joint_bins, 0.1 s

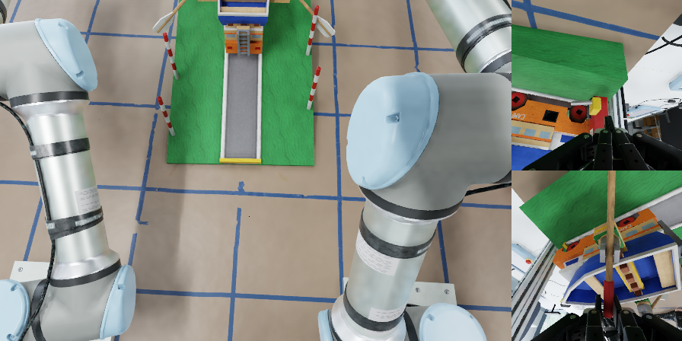R joints 96 -60 73 -132 -61 -234, 768 -40 291, 37 51 -78, -89 44 -13, 17. L joints -78 -149 -41 -75 36 265, 917 215 164, 21 -77 -60, 97 25 1, 0. Camera -4 -44 900, 39 1 -92, 5 -100 1

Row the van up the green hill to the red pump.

128 128 128 128 128 128 52 128 127 129 128 128 128 1
